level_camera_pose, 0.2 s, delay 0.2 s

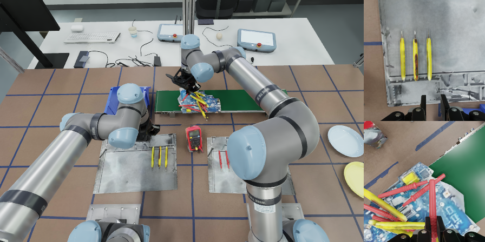R 25 769 618, 0 100 0, -82 0 58, 11. L -168 748 347, 0 100 -1, -100 0 -1, 22. Camera 930, -1 87 50, 100 1 0
R506692405500600500418500558011 L458687337500600499400500499022

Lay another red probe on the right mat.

R530688371500600500402500482000 L467687351500600499402500479022
